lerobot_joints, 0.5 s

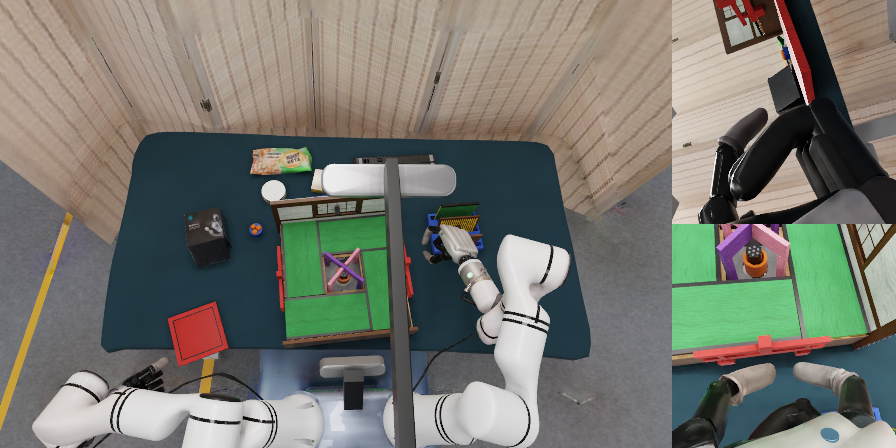R joints 79 -69 -37 -119 -32 84 24, 402 -212 173, 11 56 -82, 99 -6 8, 15, tips 14 96 114, 4 116 149, -8 77 94, -25 82 77, -43 75 77. L joints -11 -73 33 -54 107 57 -157, 155 480 33, 87 -49 -2, 14 29 -95, 29, tips 19 94 118, 44 119 142, 34 76 79, 51 74 70, 61 80 51. Camera 15 45 1238, 40 -2 -92, -3 -100 1
{"right_j1.pos": 78.5, "right_j2.pos": -69.2, "right_j3.pos": -37.5, "right_j4.pos": -119.4, "right_j5.pos": -32.2, "right_j6.pos": 84.2, "right_j7.pos": 23.7, "right_grip.pos": 15, "right_thumb_x.pos": 14.1, "right_thumb_y.pos": 96.4, "right_thumb_z.pos": 114.0, "right_index_x.pos": 4.4, "right_index_y.pos": 115.5, "right_index_z.pos": 148.6, "right_middle_x.pos": -8.0, "right_middle_y.pos": 77.4, "right_middle_z.pos": 94.1, "right_ring_x.pos": -24.7, "right_ring_y.pos": 81.5, "right_ring_z.pos": 77.5, "right_little_x.pos": -43.2, "right_little_y.pos": 75.5, "right_little_z.pos": 77.2, "left_j1.pos": -11.2, "left_j2.pos": -72.7, "left_j3.pos": 33.1, "left_j4.pos": -53.5, "left_j5.pos": 107.5, "left_j6.pos": 56.9, "left_j7.pos": -157.4, "left_grip.pos": 29, "left_thumb_x.pos": 19.4, "left_thumb_y.pos": 94.1, "left_thumb_z.pos": 118.4, "left_index_x.pos": 44.3, "left_index_y.pos": 118.8, "left_index_z.pos": 141.7, "left_middle_x.pos": 34.4, "left_middle_y.pos": 75.6, "left_middle_z.pos": 78.9, "left_ring_x.pos": 51.0, "left_ring_y.pos": 74.4, "left_ring_z.pos": 69.8, "left_little_x.pos": 60.8, "left_little_y.pos": 80.4, "left_little_z.pos": 51.0}

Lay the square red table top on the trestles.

{"right_j1.pos": 78.5, "right_j2.pos": -69.2, "right_j3.pos": -37.5, "right_j4.pos": -119.4, "right_j5.pos": -32.2, "right_j6.pos": 84.2, "right_j7.pos": 23.7, "right_grip.pos": 22, "right_thumb_x.pos": 14.1, "right_thumb_y.pos": 96.6, "right_thumb_z.pos": 113.6, "right_index_x.pos": 4.4, "right_index_y.pos": 115.0, "right_index_z.pos": 148.4, "right_middle_x.pos": -8.0, "right_middle_y.pos": 77.4, "right_middle_z.pos": 94.1, "right_ring_x.pos": -24.7, "right_ring_y.pos": 81.6, "right_ring_z.pos": 77.5, "right_little_x.pos": -43.1, "right_little_y.pos": 75.5, "right_little_z.pos": 77.1, "left_j1.pos": -8.3, "left_j2.pos": -83.3, "left_j3.pos": 36.6, "left_j4.pos": -44.4, "left_j5.pos": 110.2, "left_j6.pos": 64.2, "left_j7.pos": -182.8, "left_grip.pos": 27, "left_thumb_x.pos": 19.4, "left_thumb_y.pos": 94.1, "left_thumb_z.pos": 118.4, "left_index_x.pos": 44.3, "left_index_y.pos": 118.8, "left_index_z.pos": 141.7, "left_middle_x.pos": 34.3, "left_middle_y.pos": 75.6, "left_middle_z.pos": 78.8, "left_ring_x.pos": 51.0, "left_ring_y.pos": 74.4, "left_ring_z.pos": 69.8, "left_little_x.pos": 60.8, "left_little_y.pos": 80.4, "left_little_z.pos": 51.0}
